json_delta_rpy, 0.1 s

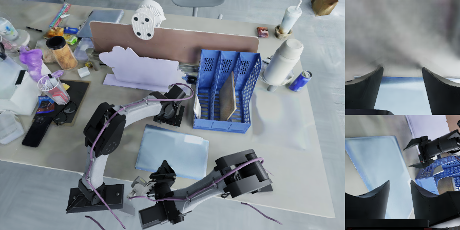R 77 33 94, 93 30 -22, 34 -48 81, 41. L 311 -8 16, 32 -12 -94, -35 -94 0, 79. Camera -143 -6 874, 50 -2 -86, -7 -100 -2

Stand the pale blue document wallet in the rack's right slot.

{"right": {"position": {"x": -0.5, "y": 0.6, "z": 0.0}, "grip": 0.48}, "left": {"position": {"x": -5.5, "y": 3.2, "z": 1.1}, "rotation": {"roll": 0.1, "pitch": 0.2, "yaw": 0.5}, "grip": 0.97}}
